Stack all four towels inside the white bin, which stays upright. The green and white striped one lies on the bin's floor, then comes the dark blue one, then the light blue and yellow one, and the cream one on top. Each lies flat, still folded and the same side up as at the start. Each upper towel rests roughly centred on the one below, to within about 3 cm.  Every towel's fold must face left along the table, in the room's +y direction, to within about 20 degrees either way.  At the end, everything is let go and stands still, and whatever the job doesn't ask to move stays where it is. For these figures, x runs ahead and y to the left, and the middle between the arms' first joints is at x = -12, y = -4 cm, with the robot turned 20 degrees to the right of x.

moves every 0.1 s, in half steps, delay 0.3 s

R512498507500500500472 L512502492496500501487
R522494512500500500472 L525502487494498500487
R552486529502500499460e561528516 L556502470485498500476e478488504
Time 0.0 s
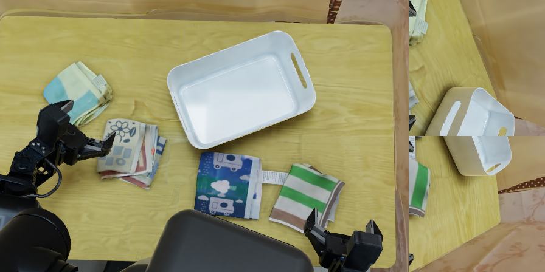C581 R577750253516558580598501480107e547690133 L451752303550558565580497441107e417694186

R574480544502500499466e584538526 L579506455480496502483e473490508
R591476549500498494476 L606506439474500503476
R591474551501500496489 L622506433469498500484
R570478541 L630498439470498498476
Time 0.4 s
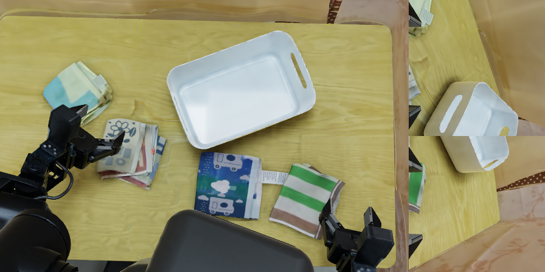C581 R585749257514558580598503480061e553694136 L460753298547564561582493444084e417695187

R550482530e548514522 L631496441472498497484e553554535
R520492513e537500506 L631498441473496499476e572556536
R511498503 L629500441471498500484
L633498442470496498479
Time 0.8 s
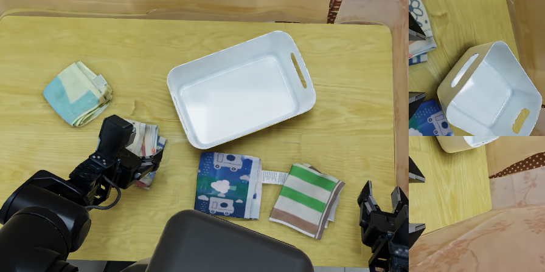C581 R598746265515558580598502480051e563700142 L483756283543578545585482450057e425701190

L630498445472496497487
L624516447470496504492e527546590
Re515494496 L639526447466498505500e541546601
Re515492496 L646542459463504510500e559546621
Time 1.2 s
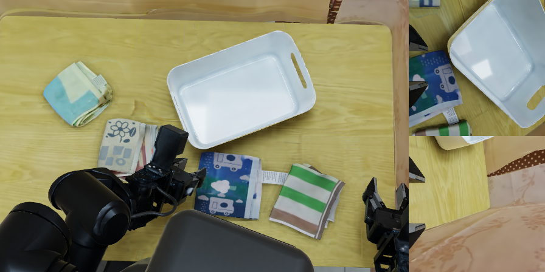C581 R599745265515558580598501480051e567700143 L506757271542585531586474456033e438710199

L646552474466508512500e571540634
L624546497479510508500
L601540505486510508500
L572528505489506505500e539502587
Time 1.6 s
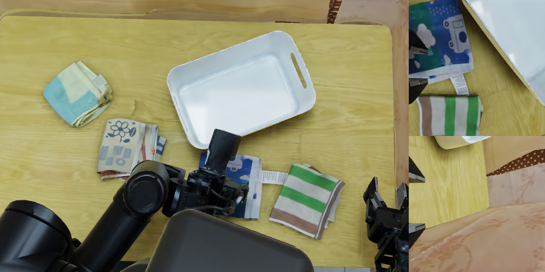C581 R600745266516558580598501480051e568700143 L532764263537592510588469463032e446717216

L546518510495504504500e523498566
L518510505
L505502505
hold
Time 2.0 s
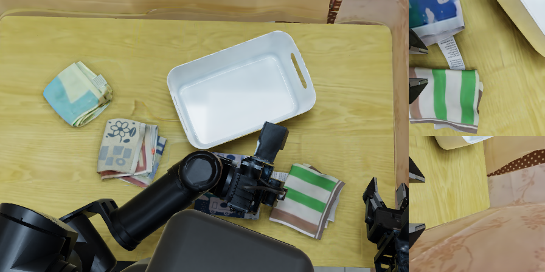C581 R599745265516558580598501480051e568699142 L547770264534594501587469463032e455719232

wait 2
L504510501
L510520499
L520540497
L528552496e503496541
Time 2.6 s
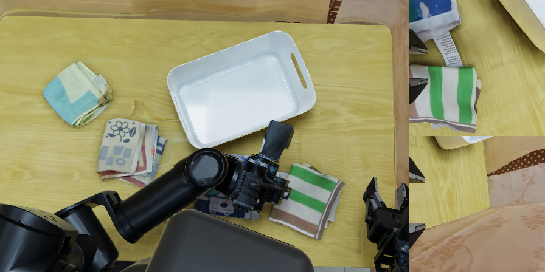C581 R599745265516558580598501480051e569699142 L548771264534594500587469462032e456719236

L524550495e499496548
L513546503
L509530502
L506516500
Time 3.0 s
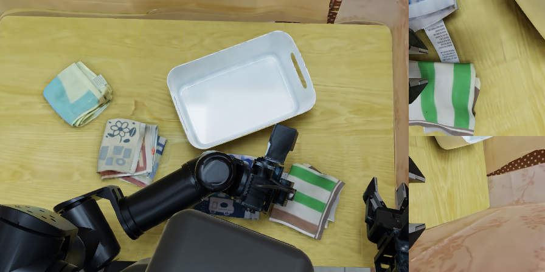C581 R599745265516558580598501480051e569699142 L552780263534594500587468463032e457719239

L506506500e496496524
L506506498e496496524
L501508502
L501506502
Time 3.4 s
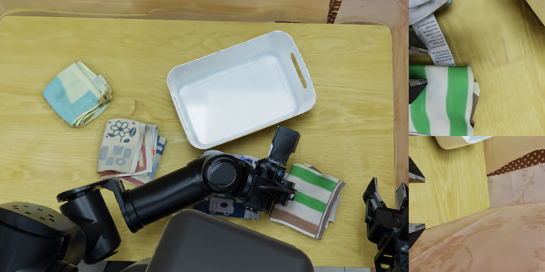C581 R599745265516558580598501480051e569699142 L554784263534594500587468463032e457718243

L498506501
L498506501
L498506501
L498506501
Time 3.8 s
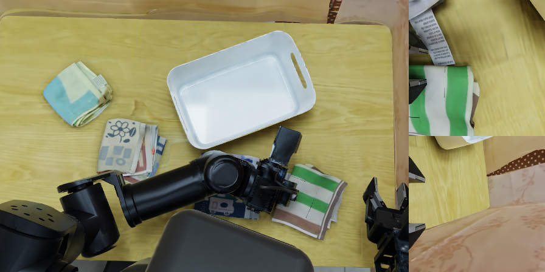C581 R599745265516558580598501480051e569699142 L554785263534594500587468462032e457718246

L500508500501500502469
L500508500501500502469
L494508502501500502479
L492508500501500502492
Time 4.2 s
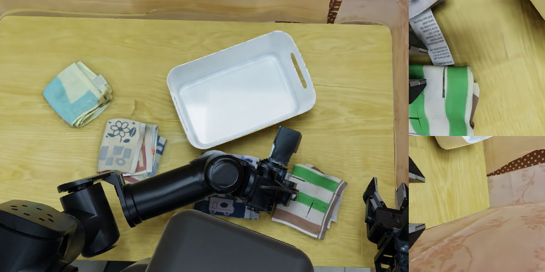C581 R599745265516558580598501480051e569699142 L555785263535594500587468462022e457718246

L492508500501500504492
L492508500501500504492
L494496500
L496486499
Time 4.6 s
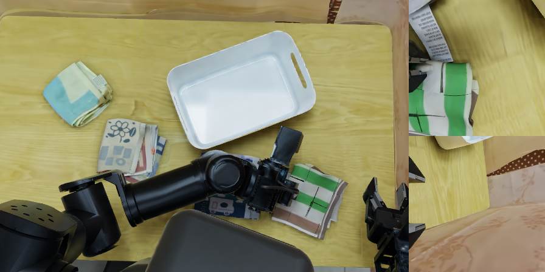C581 R599745265516558580598501480051e569699142 L555785263535594500587468462009e458718246

L507456496
L516432491e499496519
L536418486e507494525
L540420487503502495492
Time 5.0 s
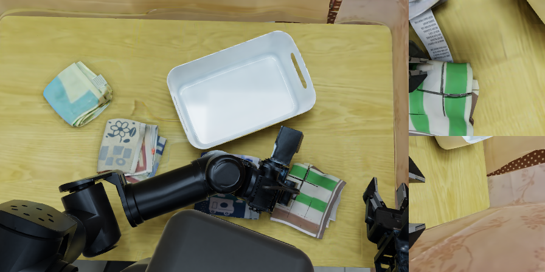C581 R599745265516558580598501480051e569699142 L554782264532595501588471462009e458717247

L549416482499502490492
L552416479496500487492
L549414482493500483492e517492524
L548412485493500481492e512490534
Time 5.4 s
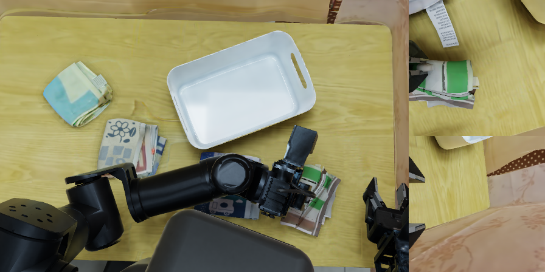C581 R599745265516558580598501480051e569699142 L561766260535594500587468462009e460717249

L535416492498500484492
L528416490496500485492
L521434492494500487492e501492527
L514454498497500490492e494490537
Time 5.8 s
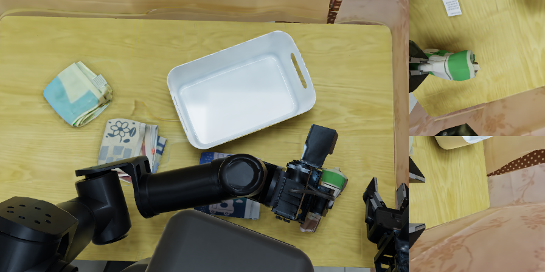C581 R599745265516558580598501480051e569699142 L570750257545589496583457464009e463715252

L505480503
L504494499
L504504499
L504506499
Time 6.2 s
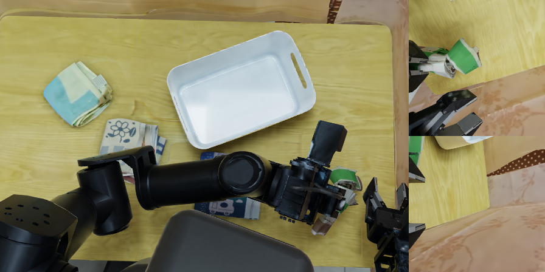C581 R599745265516558580598501480051e569699142 L572740256550586493580451465009e464714256

L500500500
L500500500
hold
hold
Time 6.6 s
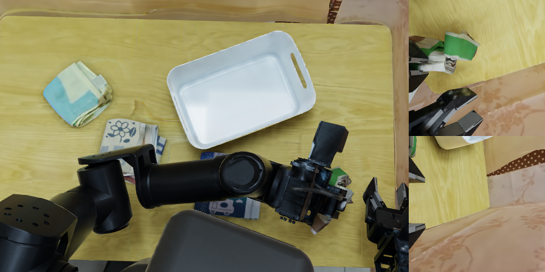C581 R599745265516558580598501480051e569699142 L573741255550586493580451465009e464714256

hold
hold
hold
hold
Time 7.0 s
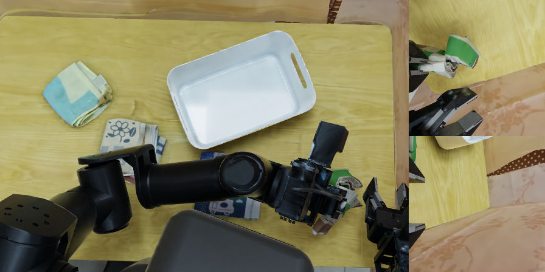C581 R599745265516558580598501480051e569699142 L573741255551586493580450465009e464714256

hold
hold
hold
hold
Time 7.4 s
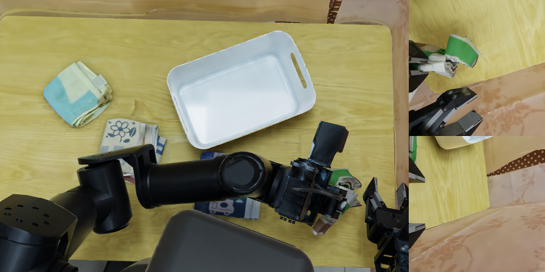C581 R599745265516558580598501480051e569699142 L573741255551586493580450465009e464714256

hold
hold
hold
hold
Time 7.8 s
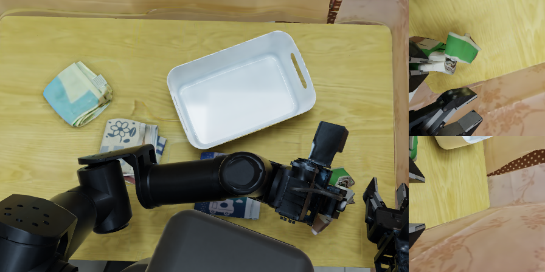C581 R599745265516558580598501480051e569699142 L573741256551586493580450465009e464714256

hold
hold
hold
hold
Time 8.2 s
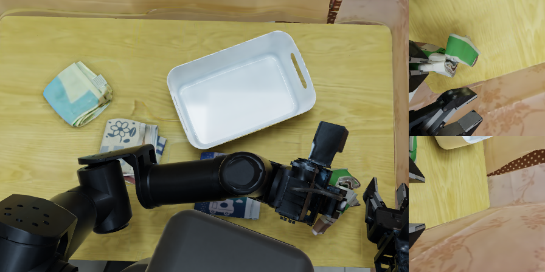C581 R599745265516558580598501480051e569699142 L573741256551586493580450465009e464714256

hold
hold
hold
hold
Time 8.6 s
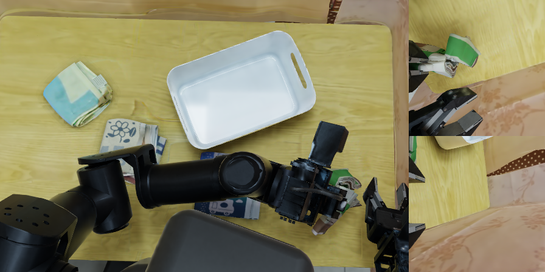C581 R599745265516558580598501480051e569699142 L573741256551586493580450465009e464714256

hold
hold
hold
hold
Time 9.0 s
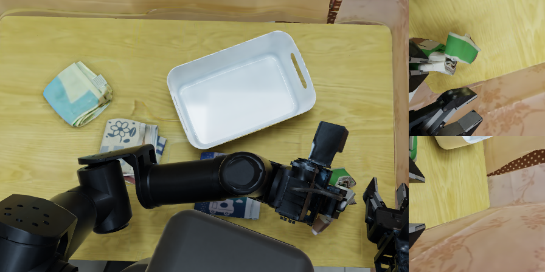C581 R599745265516558580598501480051e569699142 L573741256551586493580450465009e464714256

hold
hold
hold
hold
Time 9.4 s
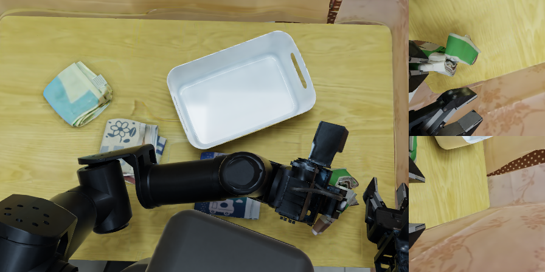C581 R599745265516558580598501480051e569699142 L573741256551586493580450465009e464714256

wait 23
L498494507501498502492
L496488514
L492470531501492502492e496486538
L489456549501488504492e496480553
L483442571504484507492
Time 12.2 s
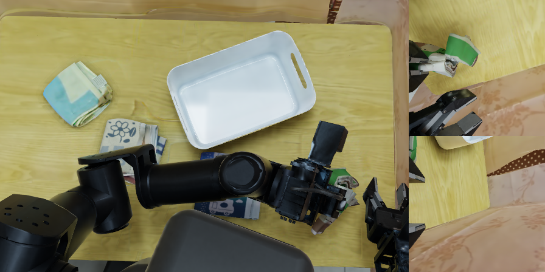C581 R599745265516558580598501480051e569699142 L572741256550587493580451466009e464713258

L479434581503482510492
L474434601503476510492e492446596
L474438613503472512492e477414633
L466454630508472514492
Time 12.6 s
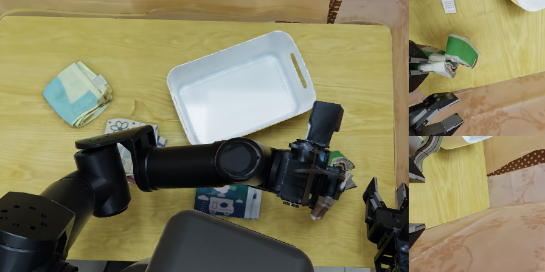C581 R599745265516558580598501480051e569699142 L568731268544590499587457475009e463708268

L466464630508472514492
L460486632505468517492e481424572
L460494638505468517492e486430560
L463510629504470515492
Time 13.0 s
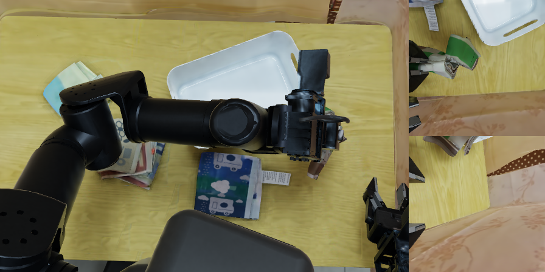C581 R599745265516558580598501480051e569699142 L562722291536593507593464494009e460696285

L466524615504472513492
L473548589501478512492
L477564575503482510492e502478514
L484590546502490506492e502490506
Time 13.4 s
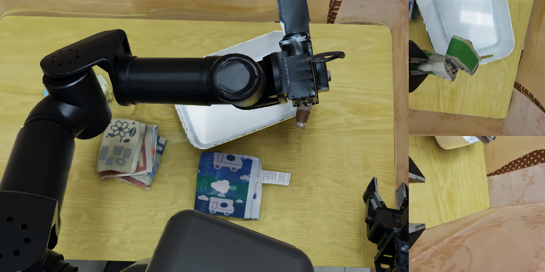C581 R599745265516558580598501480051e569699142 L555725315523596515596475513009e458686294

L483604530502494506492
L473612508500496506492
L468614490
L453600480
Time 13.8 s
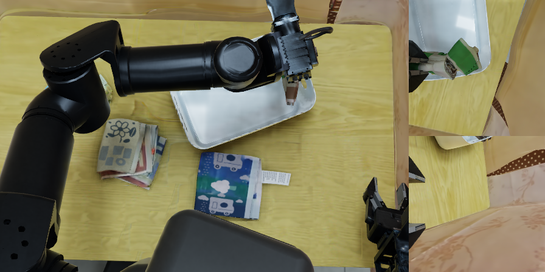C581 R599745265516558580598501480051e569699142 L551741327518597519595478522009e457685295

L436590478
L424576473497500505492
L417566471497500505492
L415560472497500505492
